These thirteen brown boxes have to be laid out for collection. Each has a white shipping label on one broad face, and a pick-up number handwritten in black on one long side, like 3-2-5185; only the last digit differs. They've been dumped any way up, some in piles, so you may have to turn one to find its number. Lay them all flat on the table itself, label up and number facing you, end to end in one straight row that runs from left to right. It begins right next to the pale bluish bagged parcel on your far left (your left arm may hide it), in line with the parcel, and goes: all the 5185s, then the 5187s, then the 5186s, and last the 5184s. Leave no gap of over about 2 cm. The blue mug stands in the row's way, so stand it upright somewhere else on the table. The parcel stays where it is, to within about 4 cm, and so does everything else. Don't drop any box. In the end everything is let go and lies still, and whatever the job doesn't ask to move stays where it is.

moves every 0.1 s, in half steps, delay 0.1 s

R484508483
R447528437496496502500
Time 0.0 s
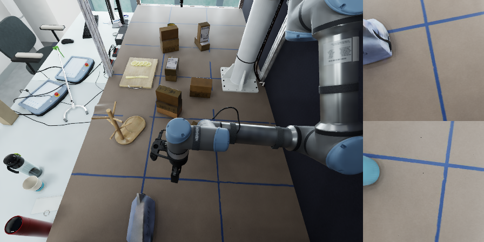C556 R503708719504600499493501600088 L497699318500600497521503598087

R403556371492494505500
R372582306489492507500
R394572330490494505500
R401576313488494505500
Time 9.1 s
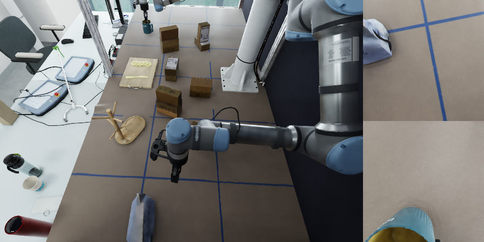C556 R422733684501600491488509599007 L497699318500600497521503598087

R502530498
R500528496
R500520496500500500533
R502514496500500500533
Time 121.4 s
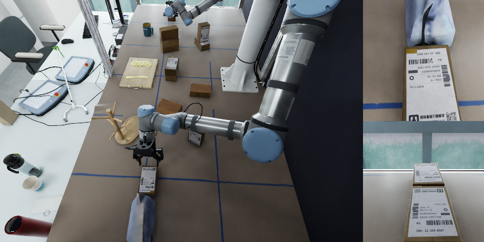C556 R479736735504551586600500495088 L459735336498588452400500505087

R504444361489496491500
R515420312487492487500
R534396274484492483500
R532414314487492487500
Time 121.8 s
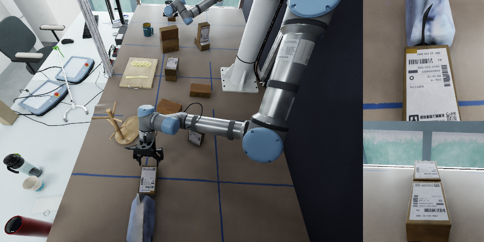C556 R479730721505554584600496496088 L459735336498588452400500505087

R550396302484492485500
R574380294482490484500
R564402337486492485500
R587384328484492483500
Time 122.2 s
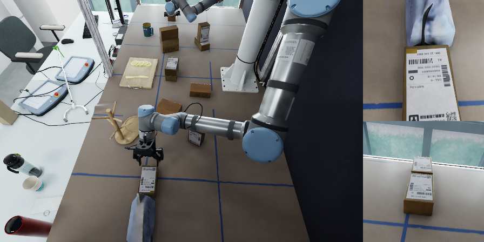C556 R485718697506559581600490500088 L459735336498588452400500505087

R606374331482492482500
R628360332482490482500
R606388371484492485500
R611390386486492485500
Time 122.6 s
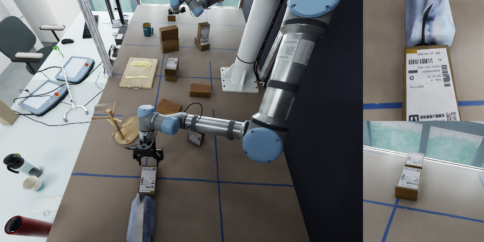C556 R496703677507564577598483505088 L459735336498588452400500505087

R609400407486494485500
R603408421489494487500
R587426441491494489500
R560450462493496493500
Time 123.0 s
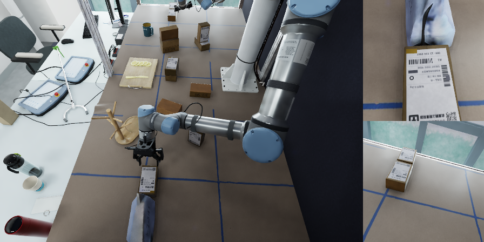C556 R510689664509568573597477509088 L459735336498588452400500505087

R536470476496498496500
R519486488
R509494493
R506498495
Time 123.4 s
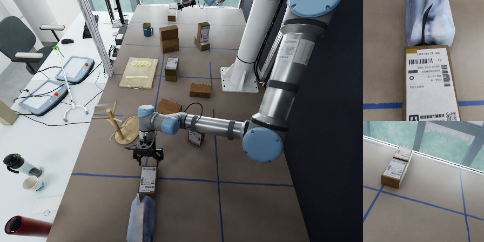C556 R514686661510569572597476510088 L459735336498588452400500505087

R504498496
R502500496
R502500498
hold
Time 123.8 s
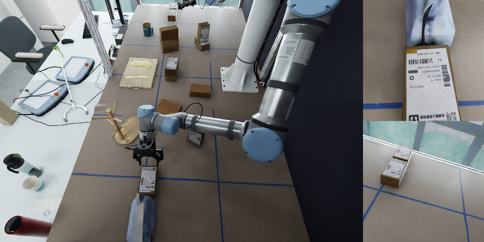C556 R515685661510569572597476510088 L459735336498588452400500505087

hold
R503504494
R517512472502496504500
R538524442505490508500
R563536409507484511500
R590548380508478517500
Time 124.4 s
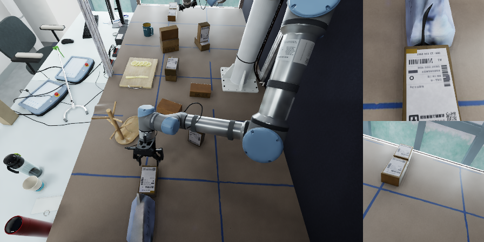C556 R517687658508568573597477511088 L459735336498588452400500505087

R614554358504474522500
R635554346501470526500
R647550344495470527500
R650542354489470527500
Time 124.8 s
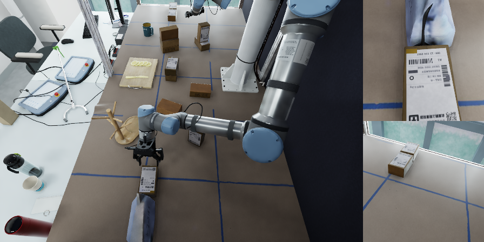C556 R530693641495567574597485521088 L459735336498588452400500505087

R644532371484474524500
R626524393484478520500
R597516422485484514500
R563510449491490509500
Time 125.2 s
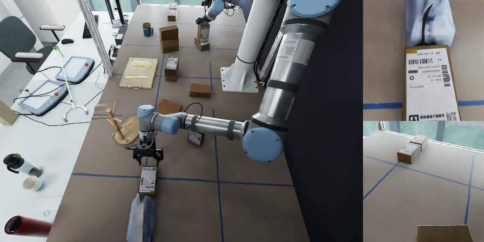C556 R549698624478569569594497533088 L459735336498588452400500505087

R537504472494494505500
R519502486
R507500493
hold
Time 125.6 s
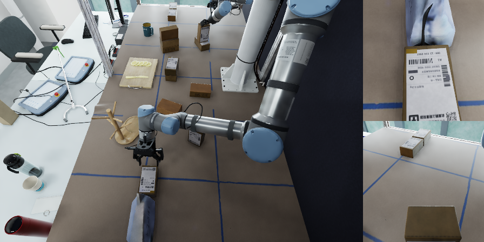C556 R553699620475571566594499535088 L459735336498588452400500505087

hold
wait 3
R499506508497490510500
R497512514492480519500
R498516518489472527500
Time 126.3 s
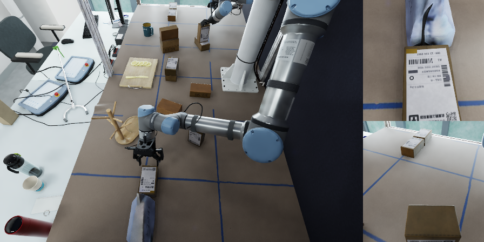C556 R553699621472570565593502537088 L459735336498588452400500505087

R498520522487466533500
R494524525489472527500
R493526527492480519500
R492526525495488511500
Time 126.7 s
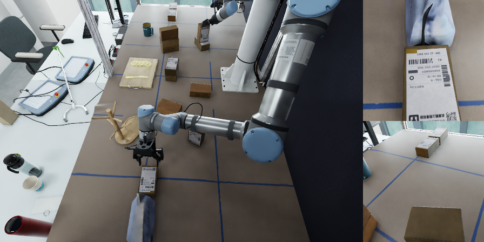C556 R553702623456569557586515548088 L459735336498588452400500505087

R486520518498494504500
R481514508
R481512506502504496500
R485512508505512489500
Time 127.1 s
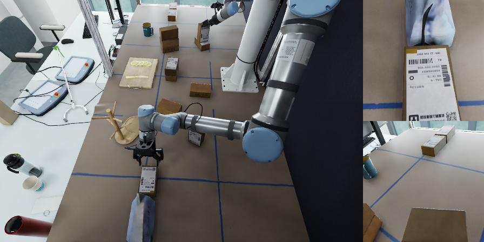C556 R551704625453569556585517550088 L459735336498588452400500505087

R489514513506520481500
R492518517510526475500
R494522521510524477500
R494524523508522479500
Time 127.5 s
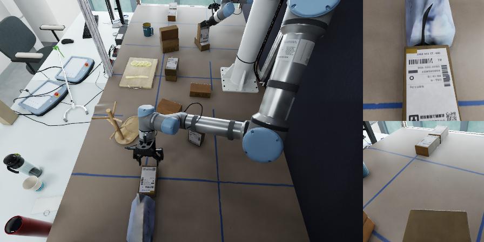C556 R550705627463570561590509544088 L459735336498588452400500505087

R496526524506518483500
R496524524505514487500
R496520520503510490500
R496518517501508494500
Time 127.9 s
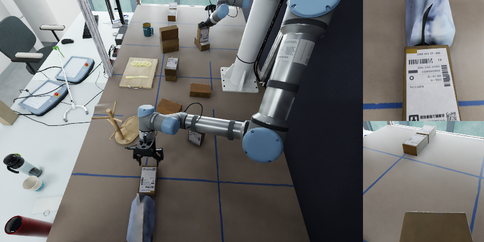C556 R549708629473571565593502537088 L459735336498588452400500505087

R496516517502504496500
R497512512
R499508510
R499504506500500500460
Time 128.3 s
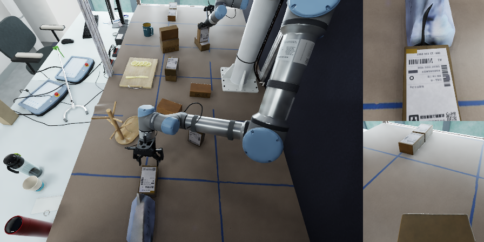C556 R549710631475571566593500536088 L459735336498588452400500505087

R498500504500500500460
R498496502500500500460
R500494502
R500482502500500500460
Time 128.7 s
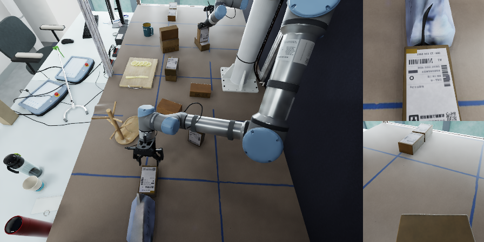C556 R549710631475571566593500536085 L459735336498588452400500505087

R500472502500500500460
R500462500500500500460
R498456500
R498460500
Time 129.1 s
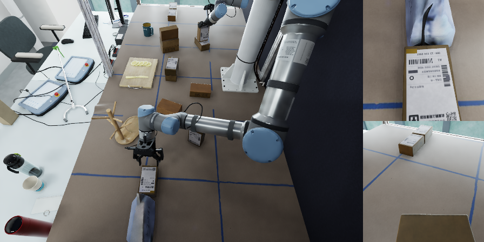C556 R549706631475571566593500536085 L459735336498588452400500505087

R498470500
R498482502
R500490502
R500494502
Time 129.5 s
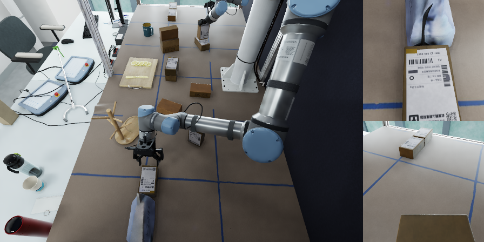C556 R549703631475571566593500536085 L459735336498588452400500505087

hold
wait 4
R498500502
R495500507501502494490
R489496513501502490490
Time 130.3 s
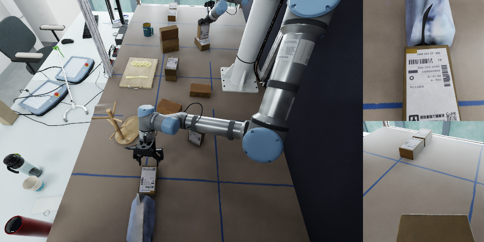C556 R549703632475571566593500536085 L459735336498588452400500505087

R482494522502504482490
R475490531499504474490
R470486537499504468490
R462482542494504462490
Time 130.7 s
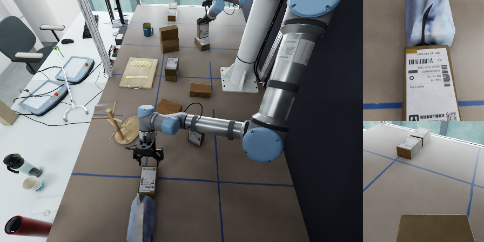C556 R546701634482572567594492534085 L459735336498588452400500505087

R458478544490504457490
R452474545483502455490
R448468543477498454490
R444462542469496455490
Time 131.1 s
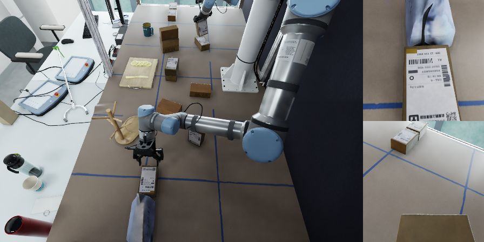C556 R542699639494577564592479533085 L459735336498588452400500505087

R440458538464492457490
R435452535460488460490
R433446531456484466490
R432442527455482470490
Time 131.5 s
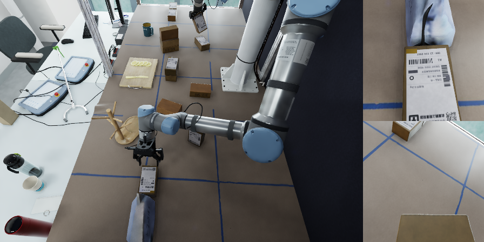C556 R534693645509585551585466541085 L459735336498588452400500505087

R434440523453480477490
R436440521456478482490
R442442518459480488490
R447448515463480494490
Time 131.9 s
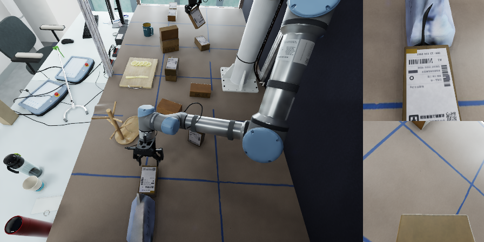C556 R526686647514593535578467554085 L459735336498588452400500505087

R457456512470484497490
R469466509478488498490
R481480506486492499490
R488488503492496499490
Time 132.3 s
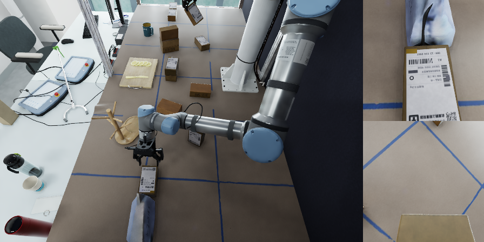C556 R521681649514596525573474562085 L459735336498588452400500505087

R494496503
hold
hold
hold
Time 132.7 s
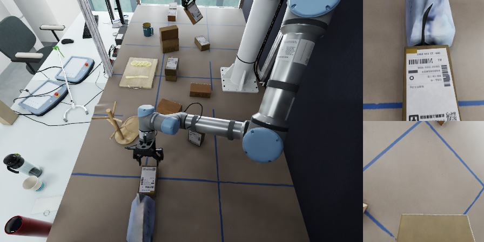C556 R521680649514596523573474564085 L459735336498588452400500505087

hold
R498504500500498498490
R492516503499496494490
R484532506497494486490
R475552511494490479490
R465574516491486471490
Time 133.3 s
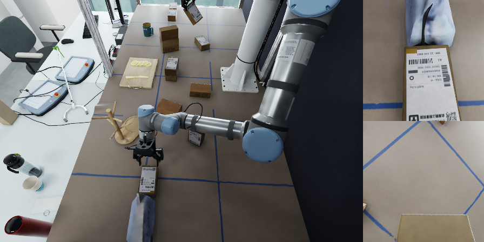C556 R519683650517596523571472565085 L459735336498588452400500505087

R458594520486484463490
R452610527481482456490
R447622533475482452490
R444630540469482451490
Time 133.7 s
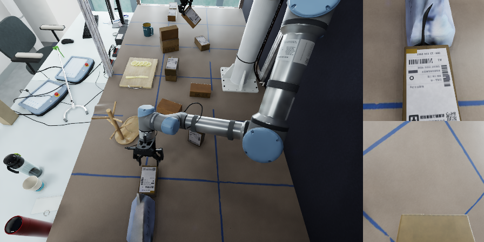C556 R514694652531593519561466572085 L459735336498588452400500505087

R442634546461482452490
R443636552455484452490
R446634558451486457490
R448630562448490461490
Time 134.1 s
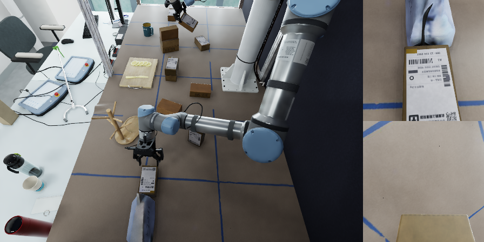C556 R507711658549587507548467581085 L459735336498588452400500505087

R452624563446494467490
R456614565445496473490
R462604564448498481490
R468592562450500487490
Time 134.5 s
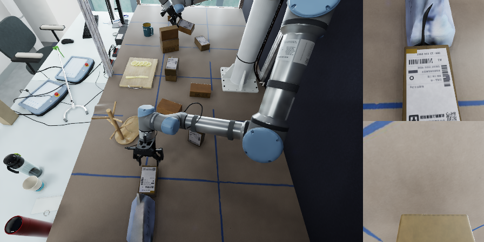C556 R501726666561579490542480589085 L459735336498588452400500505087

R474580557455502490490
R479568550461504494490
R482552542470504497490
R487538529478504498490
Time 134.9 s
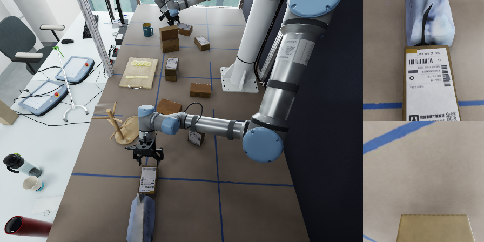C556 R499734672563574476542493591085 L459735336498588452400500505087

R492524519486502499490
R495512511492502501490
R498506504
hold
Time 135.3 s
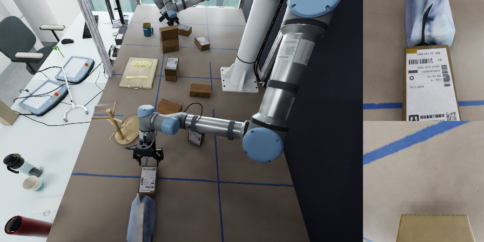C556 R497738675563571470543500590085 L459735336498588452400500505087

hold
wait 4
R500512500
R500524500
R500530500
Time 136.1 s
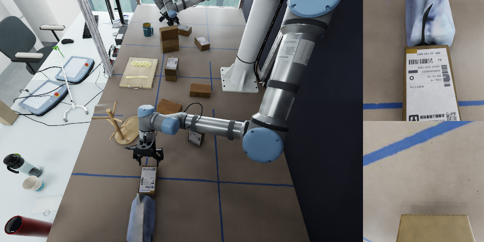C556 R497739675563572470543500590085 L459735336498588452400500505087

R500536498
R500536498
R500532496
R500526496
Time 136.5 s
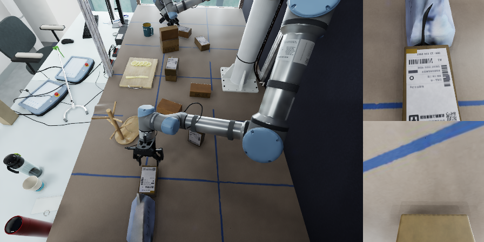C556 R497743675563572470543500590085 L459735336498588452400500505087

R500520496
R500512496
R500508496500498500514
R500504496
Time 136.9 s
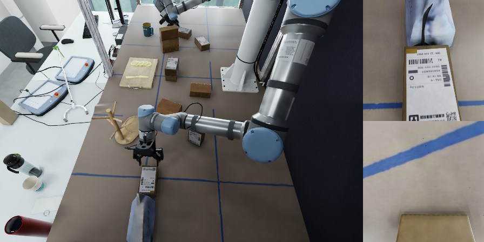C556 R497745675563572470543500590085 L459735336498588452400500505087

R498502496
hold
R500492498507500511500
R500484498513500525500
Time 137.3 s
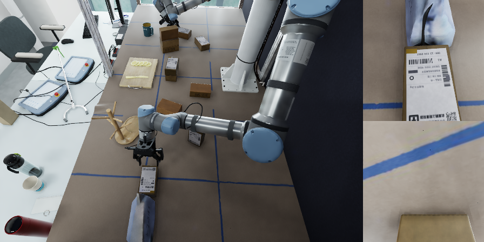C556 R497745675563572470543500590088 L459735336498588452400500505087

R502476500518500538500
R502470500521500546500
R508464497523502550500
R512460495523502552500
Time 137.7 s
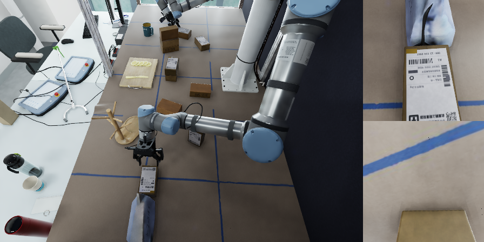C556 R497743675551583477542500591088 L459735336498588452400500505087

R513466493518502542500
R517466490518502542500
R519464490518500542500
R517470492516500535500
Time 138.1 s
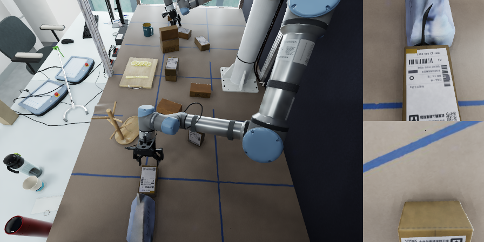C556 R499739674536592483543500590088 L459735336498588452400500505087

R517474492513500531500
R515480492513500527500
R515484492510502523500
R515488492510502521500
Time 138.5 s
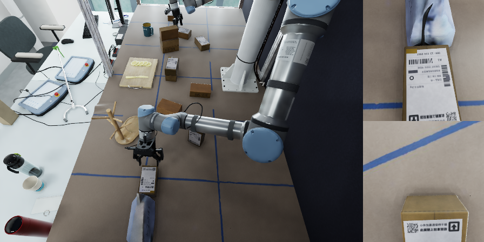C556 R501736673522597490543500591088 L459735336498588452400500505087

R516490494508502519500
R516492494508500517500
R514492497505500514500
R512494497505500512500
